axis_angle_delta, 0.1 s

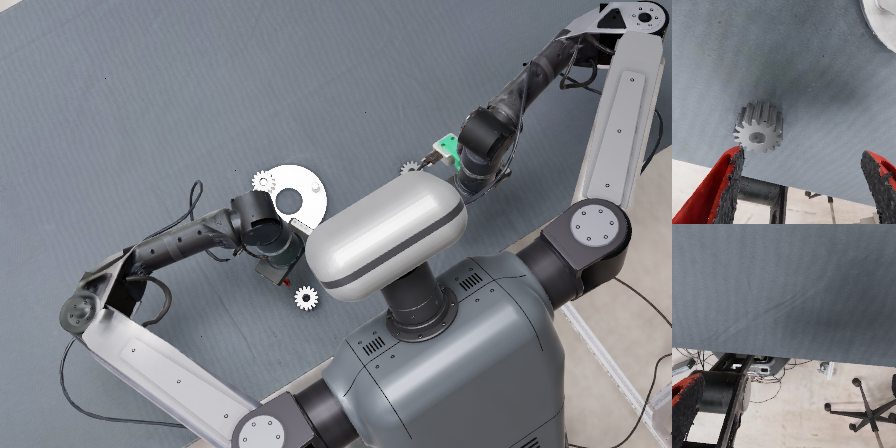R 165 -222 141, -16 7 -98, 5 -100 -7, 98. L 236 79 81, -26 -11 -96, 37 -93 1, 63. Camera 15 145 1600, 16 -10 -98, -54 -84 0

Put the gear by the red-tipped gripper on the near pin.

left position: -3.5 1.2 -0.4; rotation: 0.05 0.53 0.85 1.8; gripper: 6.4
